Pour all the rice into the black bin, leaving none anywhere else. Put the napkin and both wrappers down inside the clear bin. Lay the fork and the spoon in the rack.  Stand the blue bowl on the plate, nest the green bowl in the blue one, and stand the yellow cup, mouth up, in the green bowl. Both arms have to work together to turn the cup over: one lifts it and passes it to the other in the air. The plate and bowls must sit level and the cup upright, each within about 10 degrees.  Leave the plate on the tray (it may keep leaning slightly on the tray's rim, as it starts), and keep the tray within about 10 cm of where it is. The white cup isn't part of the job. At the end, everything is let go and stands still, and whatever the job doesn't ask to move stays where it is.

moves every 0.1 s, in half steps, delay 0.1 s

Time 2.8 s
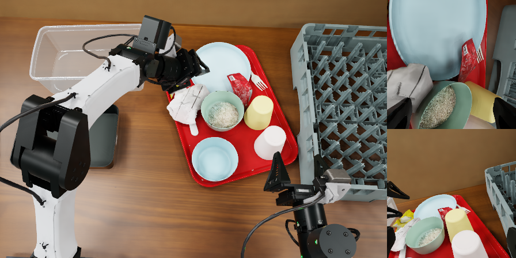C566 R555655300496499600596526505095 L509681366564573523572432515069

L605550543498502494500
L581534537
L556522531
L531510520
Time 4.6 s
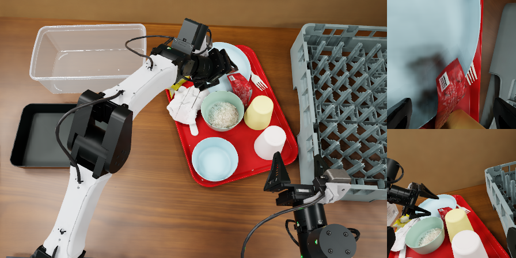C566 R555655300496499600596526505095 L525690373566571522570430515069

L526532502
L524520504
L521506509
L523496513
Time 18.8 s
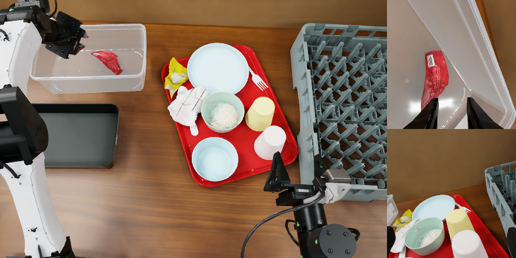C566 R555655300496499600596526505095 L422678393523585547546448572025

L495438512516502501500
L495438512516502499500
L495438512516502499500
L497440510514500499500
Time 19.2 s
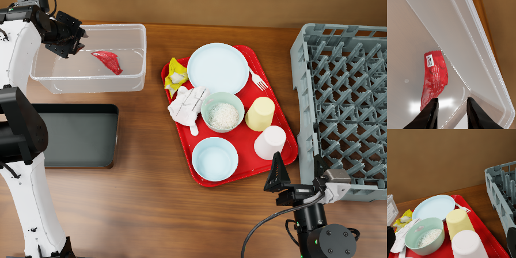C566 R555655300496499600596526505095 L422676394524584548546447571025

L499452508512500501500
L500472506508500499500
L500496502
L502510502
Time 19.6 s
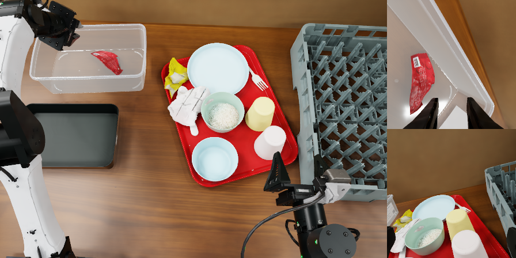C566 R555655300496499600596526505095 L422668395523581554546442567025

L500514500
L500514500
L500514498
L500514498
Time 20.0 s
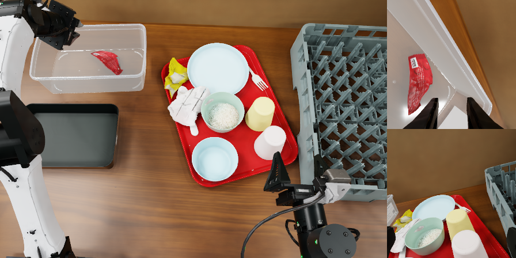C566 R555655300496499600596526505095 L422668395524581554546442567025

L500514498
L500514496
L500514496
L500514496
R499506516494496496500 L500514496
R498512534490492495500 L500512498
R494532565475486488487 L500508500
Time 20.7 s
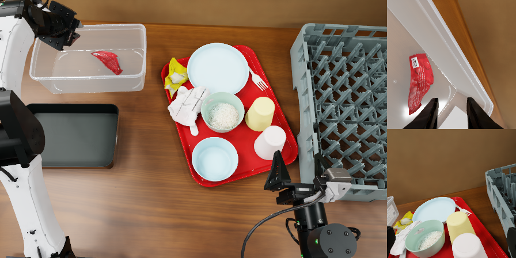C566 R555654302495499600597526505095 L422669395524581554546442567025

R489542585465480484487 L500506500
R486540599461474480483 L500506500
R487522605469472478489 L500506500
R485514609472470476485 L500506500
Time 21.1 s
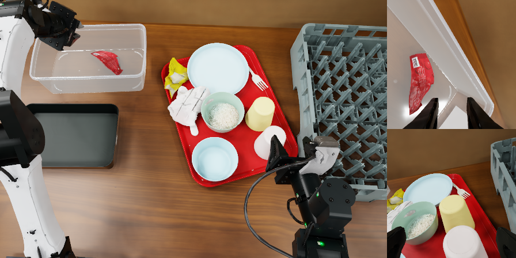C566 R554665317486525596597521509073 L422669395524581554546442567025

R485512613474470476490 L500506500
R487514613474468476486 L500506500
R487514615474468476490 L500506500
R485516615476468475485 L500506500
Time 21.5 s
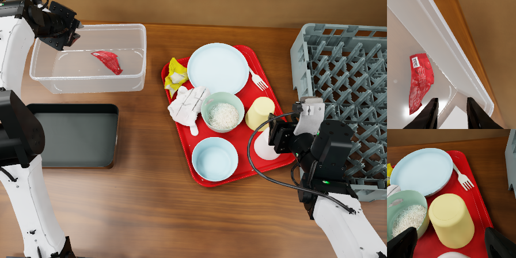C566 R553671335477548585597515518054 L422669395524581554546442567025

R485516615476466475490 L500506500
R481520615476466475485 L500506500
R481522617476466475490 L500504500
R481524617477466477485
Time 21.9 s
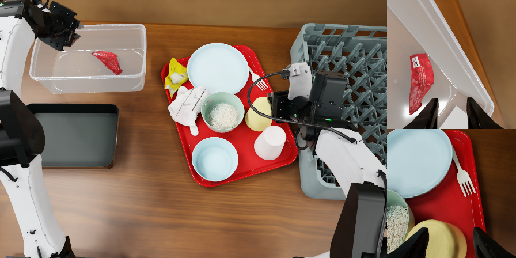C566 R552677352471567568595511529035 L422669395524581553546442567025

R483528617477466477490
R485532617476468475485
R485536615476468475490
R485540607479470477489
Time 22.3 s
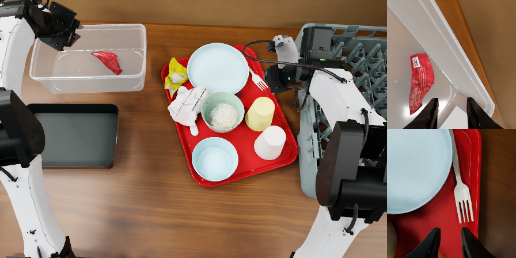C566 R550682370469583547590510542016 L422669395524581553546442567025

R486544597481472479494
R489544573487480485500
R489542555493488490500
R492528531498492494500
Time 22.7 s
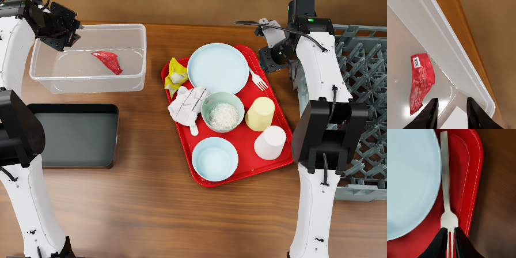C566 R549689381471590532586510549009 L422669395524581553546442567025

R491518521502496496500
R491512509
R490510505
R490512503
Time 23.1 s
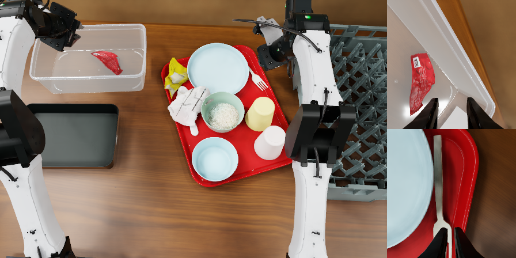C566 R549689383472590533586509550009 L422669395524581553546442567025

R490512505
R492512503
R494512500
R498510498
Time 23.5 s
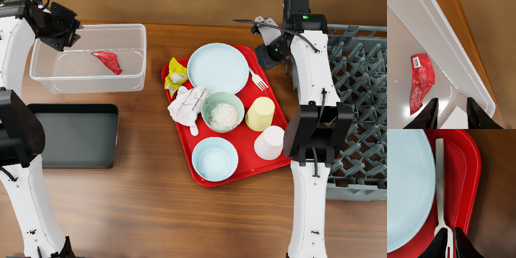C566 R548690384472590533586508551009 L422669395524581553546442567025

R500506498
hold
hold
hold
R500504498
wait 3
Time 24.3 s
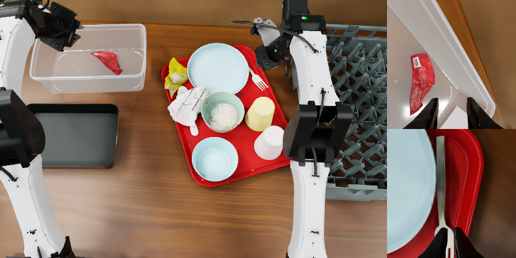C566 R548691384472590532586508551009 L422669395524581553546442567025

hold
hold
hold
R492502506506496504500
R485506511510494505500
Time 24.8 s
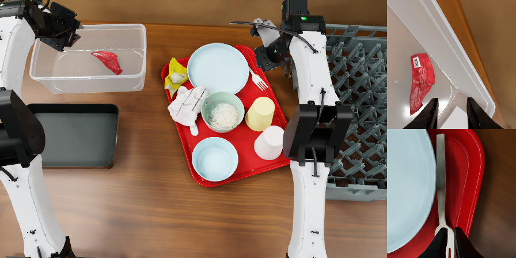C566 R548693385472590533586507551009 L422669395524581553546442567025

R480506505508492507500
R479482509513492509500
R481466511514494507500
R487466509512496505500
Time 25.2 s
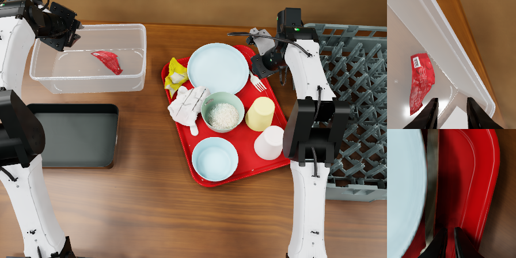C566 R547701385470589534584508554009 L422669395524581553546442567025

R490470505508498505500
R490474503506498504500
R492474501504498504500
R492476501
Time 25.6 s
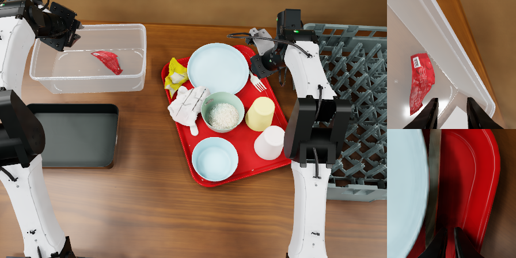C566 R546701385469588535584508554009 L422669395524581553546442567025

R492476501
R492476501
R492476501
R492476501
R492476501
R494476502
R496476504
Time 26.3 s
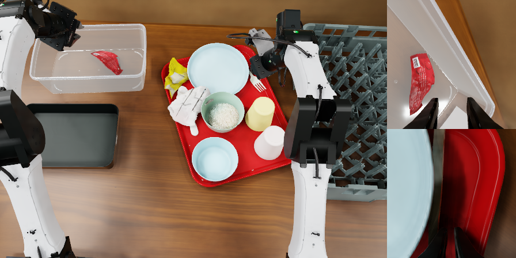C566 R545701385468588535583509554009 L422669395524581553546442567025

R500480506
R502486504
R502494504
R502496502
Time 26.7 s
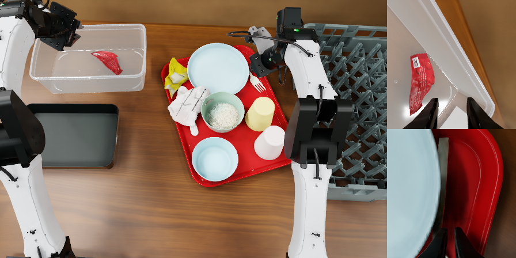C566 R545698385467587536583509555009 L422669395524581553546442567025

R502496502
R502496502
R502496502
R502496502
R502496502
R502496502
R502496502
R502496502
hold
R500498500
R498496500
R494498498500500500509
R492502495500500500509
R490508493500500500510
R487512491498500500506
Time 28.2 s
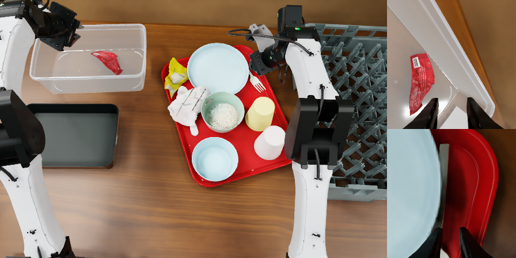C566 R545696386467586538583507555020 L422669395524581553546442567025

R487520489
R489524489494500500500
R491526489494500500500
R493524488494500500500
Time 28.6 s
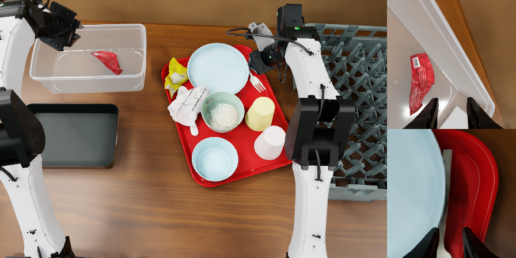C566 R544695386467586538583507555022 L422669395524581553546442567025

R493524488494500500500
R494520492
R494514494
R496512496
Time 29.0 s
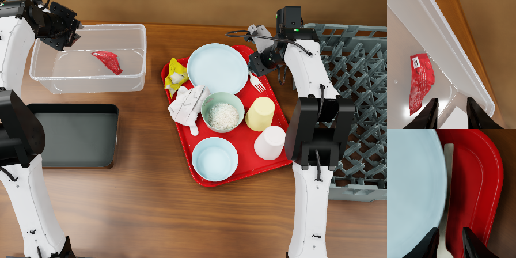C566 R544697385467587537583507556022 L422669395524581553546442567025

R496512496
R498510496
R500510496
R500508498
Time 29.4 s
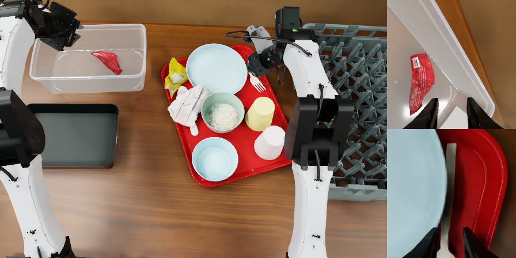C566 R543697385467587537583508555022 L422669395524581553546442567025

R500504500
hold
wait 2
R500502500500506500500
R498502498500510500500
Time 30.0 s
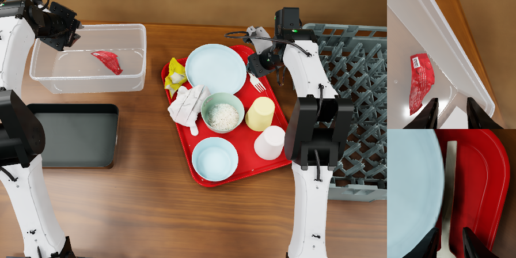C566 R543698385467587537583508555022 L422669395524581553546442567025

R496504496498510498500
R496490496500506498500
R500478502504504498500
R502478500
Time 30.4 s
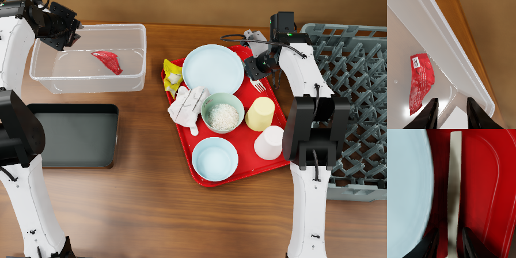C566 R542701383468588535585510552022 L422669395524581553546442567025

R502476502506502500500
R504476504506502500500
R504476504
R504476504
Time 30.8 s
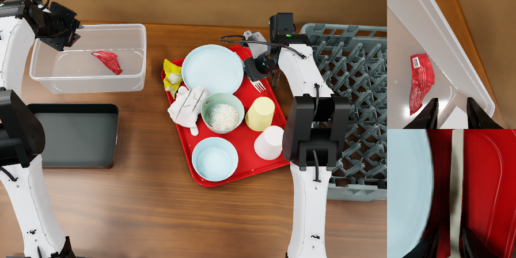C566 R541701383468588536585510552022 L422669395524581553546442567025

R504476504
R504476506
R504482506
R504492504
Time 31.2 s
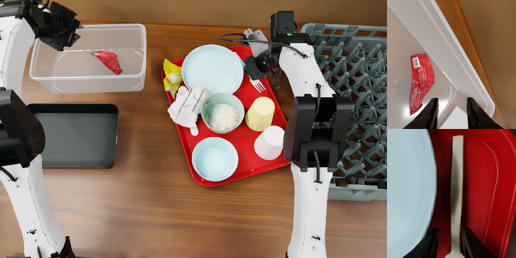C566 R541698383468587537585509552022 L422669395524581553546442567025

R504500502
R504502502
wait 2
R502518502500504500500
R502532502500508500500
R502544494496506500500
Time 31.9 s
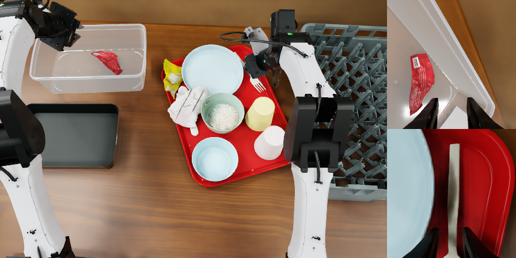C566 R542699385469586540586507551022 L422669395524581553546442567025

R501546490494504498500
R500532494
R499528492
R499526490494500500500
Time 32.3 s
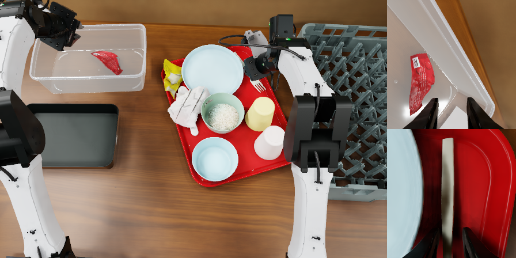C566 R542701385470586541587507549022 L422669395524581553546442567025

R499528490494500500500
R499528488494500500500
R499528488492500501500
R499526488492500501500
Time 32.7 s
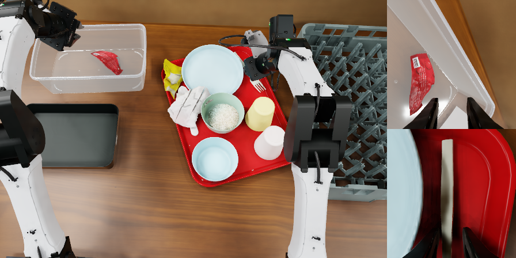C566 R542701385470586542587506549022 L422669395524581553546442567025

R499526488492500501500
R499526488492500501500
R499524490494500500500
R499524490494500500500
R499524490494500500500
R499524490494500500500
R499522490494500500500
R499522490494500500500
R499522492
R499520492
R499520492
R499520492
R499520492
R499520492
R499520492
R499520492
R499520492
R499520492
R500512496
R500502500
R500500504496500500495
R500500504498500500495
R500500504500500500492
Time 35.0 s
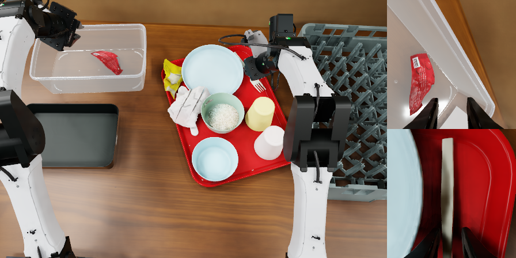C566 R542701385470587540587507549018 L422669395524581553546442567025

R498500504500500500492
R498500504500500500493
R498500504500500500495
R498500506500500500495
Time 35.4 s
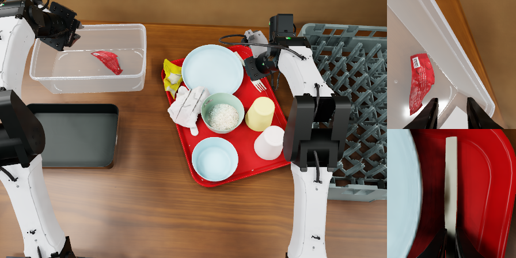C566 R542701385470587540587507549009 L422669395524581553546442567025

R498500506500500500495
R498500506502500500495
R500500506502500500495
R500500504502500498506
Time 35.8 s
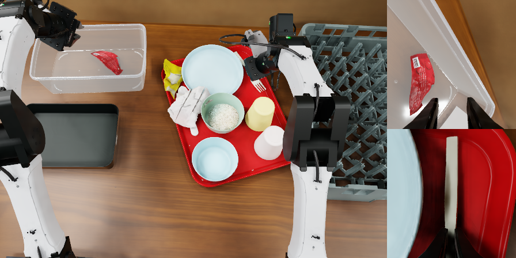C566 R542701385470587539587508549008 L422669395524581553546442567025

R500484502
R500468504
R500440506506500500500
R501416510512500499500
